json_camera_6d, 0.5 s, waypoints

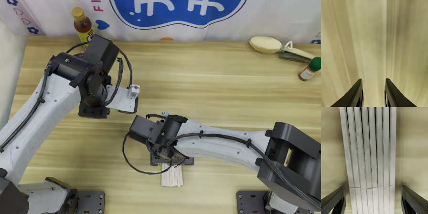R 31 140 840, 2 34 94, 100 -1 -2, 67. L -152 -8 775, -1 21 98, -7 98 -21, 27. Camera 854, 0 -33 -94
{"right": {"position": [0.031, 0.140, 0.840], "rotation": [0.000, -0.941, 0.337, 1.000, -0.007, -0.019], "gripper": 0.067}, "left": {"position": [-0.152, -0.008, 0.775], "rotation": [0.997, 0.074, -0.010, -0.074, 0.976, -0.207], "gripper": 0.027}}

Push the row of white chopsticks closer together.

{"right": {"position": [0.041, 0.117, 0.774], "rotation": [0.000, -0.971, 0.238, 1.000, 0.003, 0.010], "gripper": 0.080}, "left": {"position": [-0.152, -0.008, 0.775], "rotation": [0.997, 0.072, -0.018, -0.074, 0.975, -0.207], "gripper": 0.028}}
